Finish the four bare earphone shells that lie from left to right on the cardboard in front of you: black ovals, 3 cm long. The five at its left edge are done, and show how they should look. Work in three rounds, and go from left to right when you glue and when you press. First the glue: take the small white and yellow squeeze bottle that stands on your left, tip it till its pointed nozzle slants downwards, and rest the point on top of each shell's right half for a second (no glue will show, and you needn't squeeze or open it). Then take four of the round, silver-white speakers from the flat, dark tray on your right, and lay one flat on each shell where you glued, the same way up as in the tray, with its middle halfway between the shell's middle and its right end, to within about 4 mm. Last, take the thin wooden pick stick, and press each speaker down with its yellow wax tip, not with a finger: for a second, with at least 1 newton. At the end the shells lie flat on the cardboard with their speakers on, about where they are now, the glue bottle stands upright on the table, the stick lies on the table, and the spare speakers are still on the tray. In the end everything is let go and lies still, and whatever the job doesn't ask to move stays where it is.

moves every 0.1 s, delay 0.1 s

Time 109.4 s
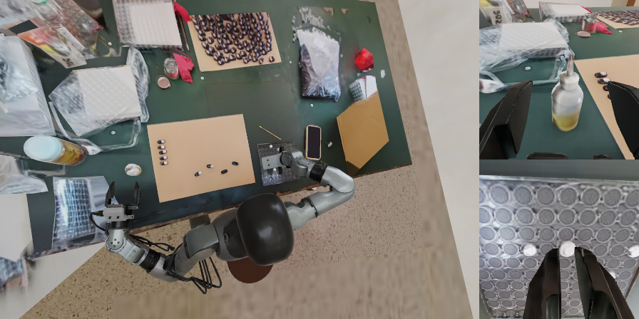C572 R602704271502600499482501598011e625628249 L463682251503514599600498497061e500678179

R462496492
R458497492500498501500
R471497495
R471497495
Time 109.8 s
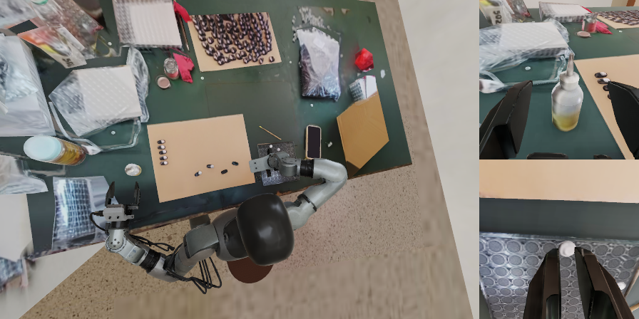C572 R589703268501600499479502598011e617628258 L463682251503514599600498497061e500678179

R467497495501500500500
R458497493500498500500
R472497496
R471497496
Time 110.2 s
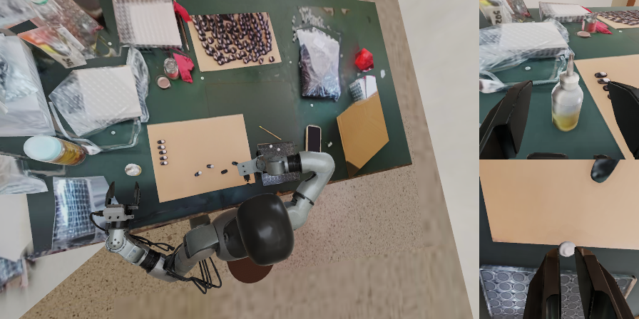C572 R577703266503600499477502597011e605631266 L463682251503514599600498497061e500678179

R467497496501500501500
R457497493
R470496496
R472497497500500502500
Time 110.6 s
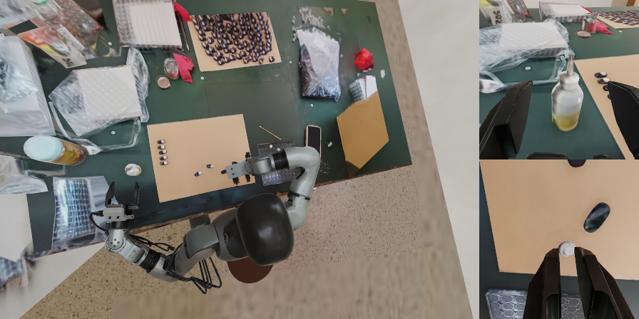C572 R566703263502600499475502597011e596632269 L463682251503514599600498497061e500678179

R473498498
R469499497
R473498498501500501500
R478498498
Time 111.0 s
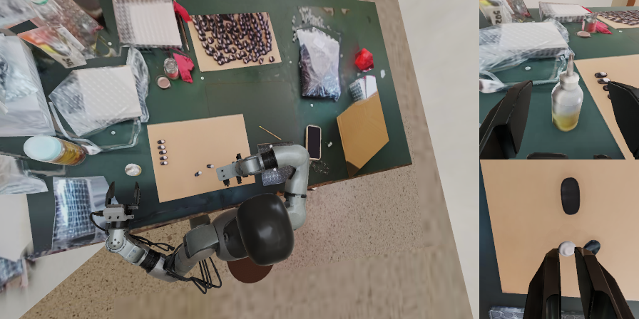C572 R557704262503600499474502596011e587634270 L463682251503514599600498497061e500678179

R486498499
R491501500
R493504501
R494506500
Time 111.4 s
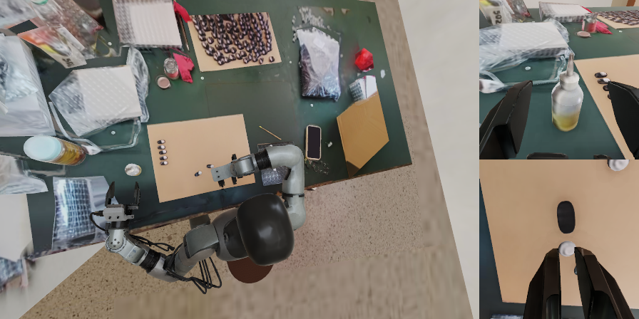C572 R555705261503600499474502597011e584635270 L463682251503514599600498497061e500678179

R494507501
R495507502
R494507503
R495504503
